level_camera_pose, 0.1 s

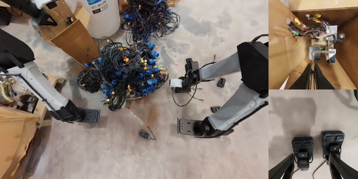R 308 687 181, 0 100 4, 8 -4 100, 61. L -458 395 477, 14 93 33, 67 16 -72, 8. Camera 738, -4 97 24, 100 4 0
R577672295500600504508496600061 L386599369514593533567516428008

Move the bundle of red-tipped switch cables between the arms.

R577680290500600498509502600060 L384608372507596527566516427000
